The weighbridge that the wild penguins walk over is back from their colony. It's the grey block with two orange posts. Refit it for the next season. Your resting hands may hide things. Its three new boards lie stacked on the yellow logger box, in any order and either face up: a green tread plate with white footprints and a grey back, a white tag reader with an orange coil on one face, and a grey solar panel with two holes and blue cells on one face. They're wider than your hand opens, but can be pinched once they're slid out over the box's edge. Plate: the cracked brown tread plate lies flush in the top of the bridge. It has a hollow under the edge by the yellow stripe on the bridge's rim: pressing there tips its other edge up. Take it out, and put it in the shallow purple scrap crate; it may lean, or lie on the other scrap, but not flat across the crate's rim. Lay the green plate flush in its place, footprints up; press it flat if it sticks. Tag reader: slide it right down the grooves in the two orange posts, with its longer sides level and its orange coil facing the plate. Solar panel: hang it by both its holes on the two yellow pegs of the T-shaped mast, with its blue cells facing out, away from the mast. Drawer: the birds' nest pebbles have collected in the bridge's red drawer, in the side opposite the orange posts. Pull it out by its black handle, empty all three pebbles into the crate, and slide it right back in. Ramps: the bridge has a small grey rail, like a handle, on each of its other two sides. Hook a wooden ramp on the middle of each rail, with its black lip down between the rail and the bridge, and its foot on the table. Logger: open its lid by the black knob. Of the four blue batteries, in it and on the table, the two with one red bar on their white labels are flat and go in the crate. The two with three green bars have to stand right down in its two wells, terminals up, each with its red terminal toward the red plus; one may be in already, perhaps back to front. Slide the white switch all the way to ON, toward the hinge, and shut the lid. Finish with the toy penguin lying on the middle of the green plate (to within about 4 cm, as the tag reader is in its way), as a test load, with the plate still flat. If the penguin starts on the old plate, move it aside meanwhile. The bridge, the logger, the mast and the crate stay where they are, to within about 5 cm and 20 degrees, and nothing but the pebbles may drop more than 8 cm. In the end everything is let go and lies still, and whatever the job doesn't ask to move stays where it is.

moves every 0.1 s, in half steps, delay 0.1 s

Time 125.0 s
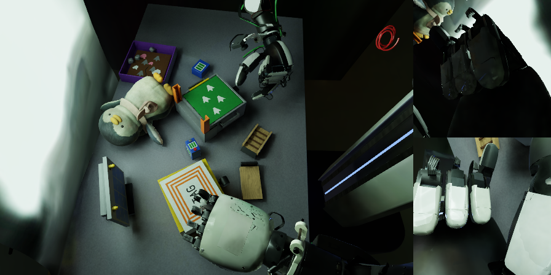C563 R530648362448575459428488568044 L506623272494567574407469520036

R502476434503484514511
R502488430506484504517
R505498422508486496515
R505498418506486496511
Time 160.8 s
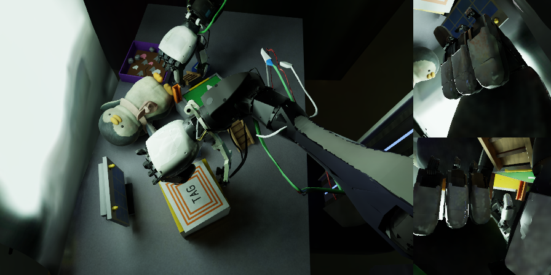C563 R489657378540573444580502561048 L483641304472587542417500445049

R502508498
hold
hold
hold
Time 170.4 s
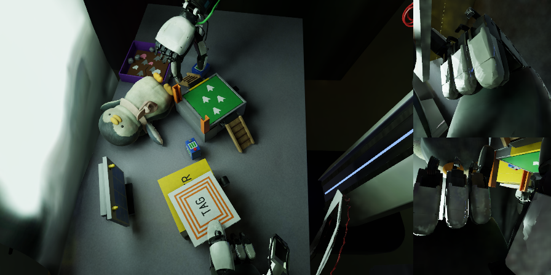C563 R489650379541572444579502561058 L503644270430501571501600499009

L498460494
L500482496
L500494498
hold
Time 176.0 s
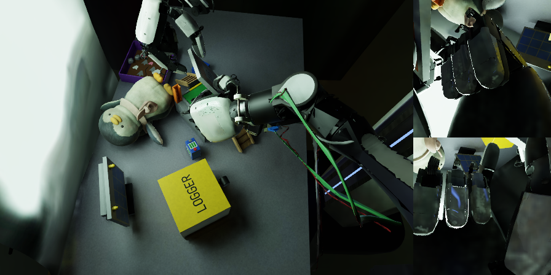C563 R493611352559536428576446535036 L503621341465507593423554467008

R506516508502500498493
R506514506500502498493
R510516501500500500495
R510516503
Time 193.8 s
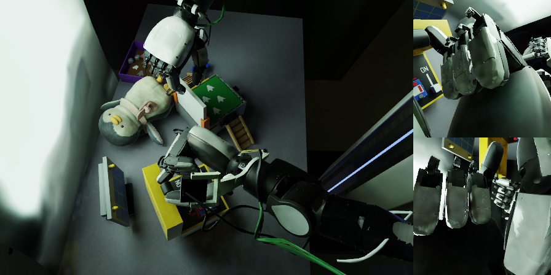C563 R491622345544572446578500563022 L480620282444578472455500589020

L456502477495500510490
L458504477495498510490
L461508478495498508490
L465508482496500506490
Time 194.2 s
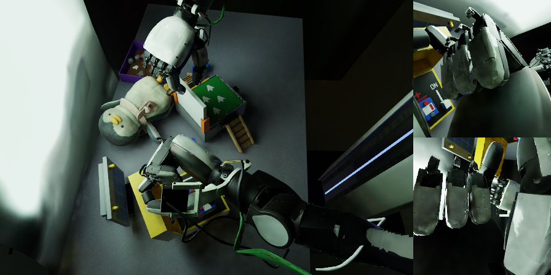C563 R491622345544572446578500563022 L472621278439574470455500589019

L467508482496500506490
L479506487496500506490
L490504493
L496502496
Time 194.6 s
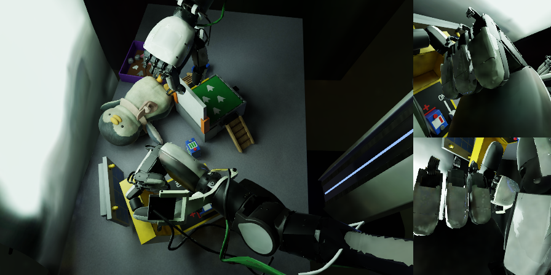C563 R491622345544572446578500563022 L467623275437571468455500589019

L498500496
L500500496500500500525
L500500496500500500525
L500500496500500500518
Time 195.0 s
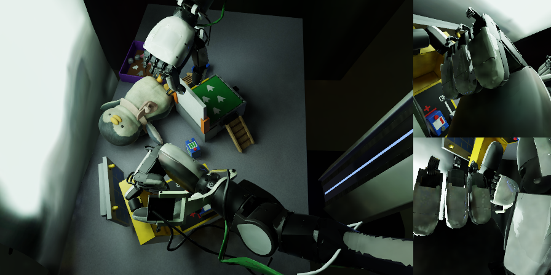C563 R491622345544572446578500563022 L467623275437571468455500589023

L498498498500500500512
L500498500500500500508
L500498500500500500506
L500500500500500500505
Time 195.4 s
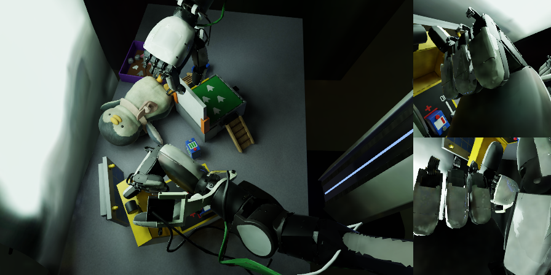C563 R491622345544572446578500563022 L467623275437571468455500589034

L500500500500500500505
L500500502500500500505
L510486505
L519470509
L523460511
L525460508
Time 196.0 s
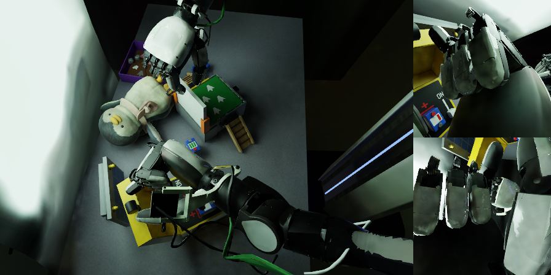C563 R491622345544572446578500563022 L469620276437571468455500589035

L516476503
L506490500
L502498496
hold
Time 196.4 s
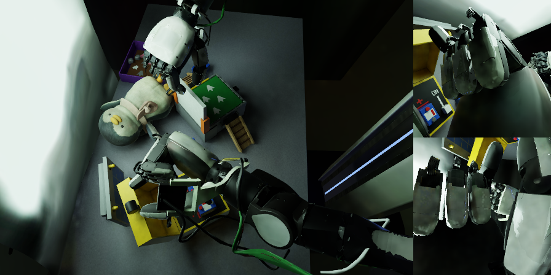C563 R491622345544572446578500563022 L471616277437570468455500589035

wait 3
R505498486490504497505 L508504500510498495500
R510494473482506493505 L516508499519496491500
R514492461473510490508 L522510497527494486500
R513488455469514488508 L528510496529494484500
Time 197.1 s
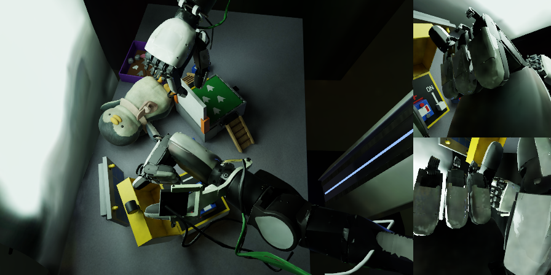C563 R493622341545565439579502561023 L473617277441576474453494588035

R515488449467518486510 L528508494531494484500
R515490445469520484509 L528508492531494484500
R516496439471522484512 L527508490529492484500
R514500431473524486510 L530508492529492484500
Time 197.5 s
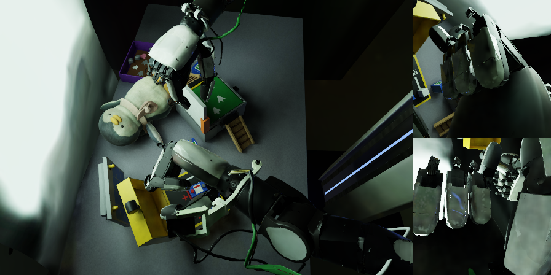C563 R495620332541547422587507549029 L479619277452587490448481583035

R517508423481528483515 L528508494529492486500
R519518417491526487513 L524506493527492486500
R518516433495518488510 L518504493519494489500
R516522433503514486514 L516500493517496491500
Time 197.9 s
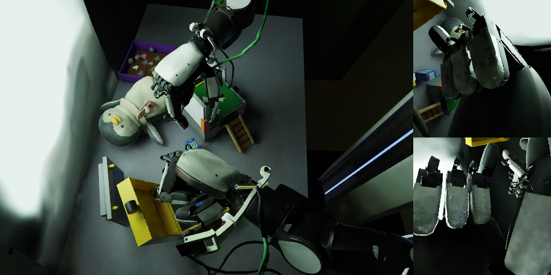C563 R496621319529536411595503532039 L484621276462592506441471575035

R510534433513516489512 L520502495521494489500
R510532431511516485510 L518504495519494489500
R510540431520504493513 L520504495521494487500
R502544432526496498512 L524504495523492487500
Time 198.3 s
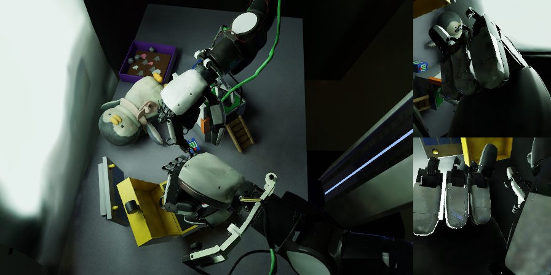C563 R498629309523543413597494523047 L488622276470594519436466568035

R501530446518496499509 L516500493517494491500
R501528452516488503507 L518500493519492489500
R494536460523480511506 L524502495525490484500
R486538467521478515505 L528502492529490482500
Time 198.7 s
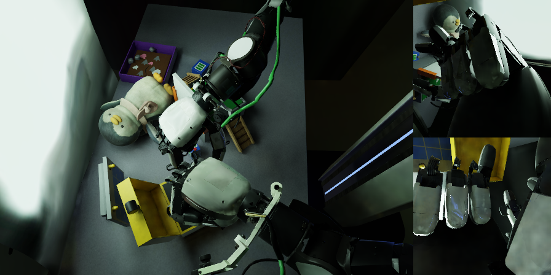C563 R497636301527558423596493528053 L492623275478592532429462559035

R490534467517476515505 L525500490529490482500
R494530470513476513505 L523498489529488482500
R495524476509480511500 L523498491527488484500
R497512484504490506500 L525498490527488484500
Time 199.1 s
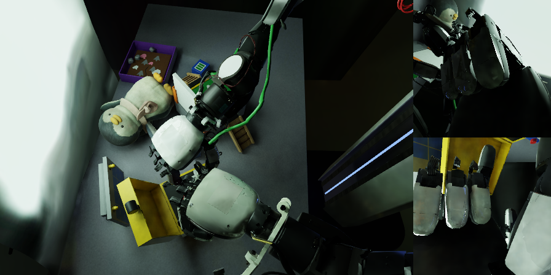C563 R494642297531570436590500543054 L498624274487585551420461545035

R500506492 L524498493527488482500
R500502496 L514498493515492489500
L509496491512492493500
L512498495515492491500
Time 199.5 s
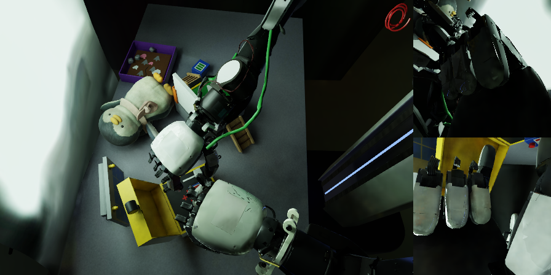C563 R494643296531571437589500545055 L502624273492577563413464533035

L514500493515492489500
L510498495510494493500
L510498495512494493500
L512496495515492491500
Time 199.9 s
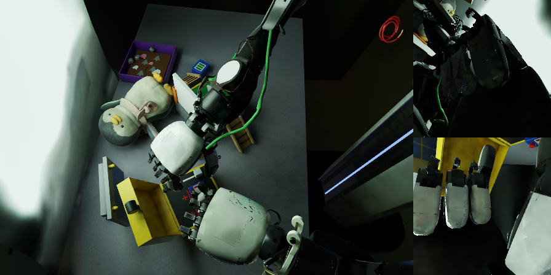C563 R493644296531571437589500545055 L505624273494571570409467525035

L508500494510494493500
L502498496
hold
hold
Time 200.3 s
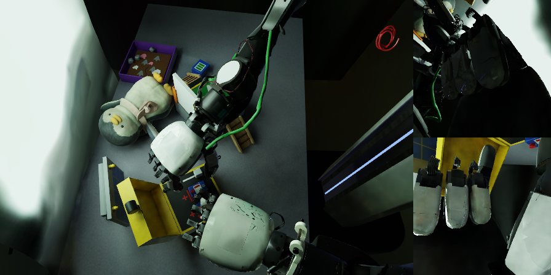C563 R493644296531571437589500545055 L506623272494567574407469521035

hold
R504514496
R505530492
R505538492
R505534492
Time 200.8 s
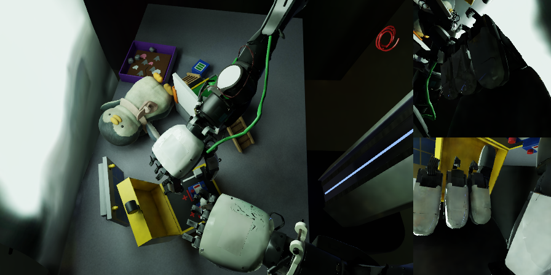C563 R494647295531571437590500544055 L506623272494567574407469521035

R503526490
R503524490
R504516494
R502508498
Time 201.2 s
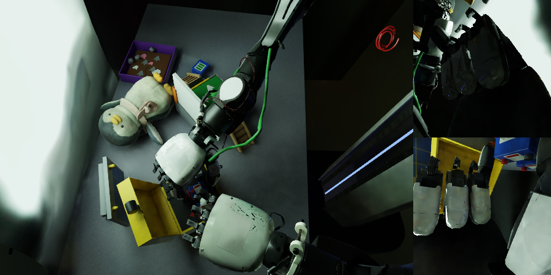C563 R495652293531571437589500545055 L506623272494567574407469521035

R500504498500500500460
R502504500500500500460
R502504500500500500460
R500504502500500500465
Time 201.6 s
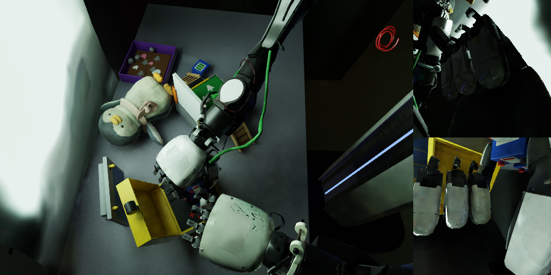C563 R495653293532571437589501545039 L506623272494567574407469521035

R500504502500500500465
R500502502500500500465
R500482502
R500460502
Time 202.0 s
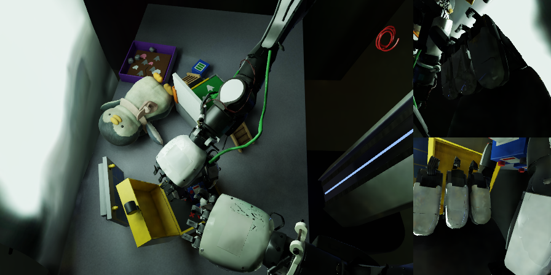C563 R495653293532571437589501546039 L506623272494567574407469521035

R500442498
R500436496
R500454496
R500476496
